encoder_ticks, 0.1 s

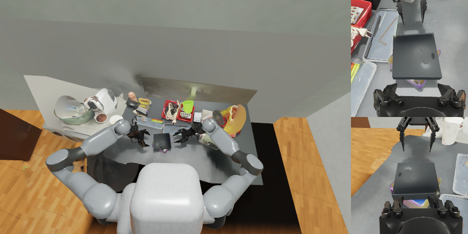R joints -14 42 -37 80 29 -3 -65, 440 -51 101, -14 76 -64, 99 17 -1, 55. L joints -4 -32 57 -98 -27 27 49, 421 138 107, 2 -50 -86, -100 -5 1, 88. Camera 42 -46 1295, 44 -1 -90, 2 -100 2
1891,2522,1624,2958,2374,2013,1308,55,2003,1682,2701,933,1738,2354,2611,88

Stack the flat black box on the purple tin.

1922,2475,1647,2996,2398,1986,1274,89,1957,1727,2684,897,1731,2374,2665,89
